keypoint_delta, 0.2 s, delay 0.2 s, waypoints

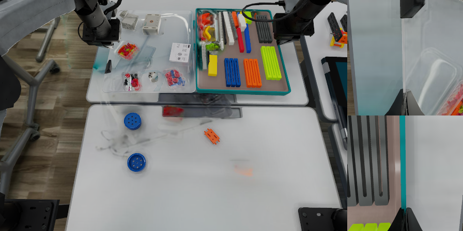R 331 512 462, 3 98 20, 100 -2 -4, 3. L -210 516 456, -1 97 24, 100 2 -2, 2. Camera 553, -1 93 37, 100 1 0

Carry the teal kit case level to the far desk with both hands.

R501492506498495517489496518 L503500505496495516505495515
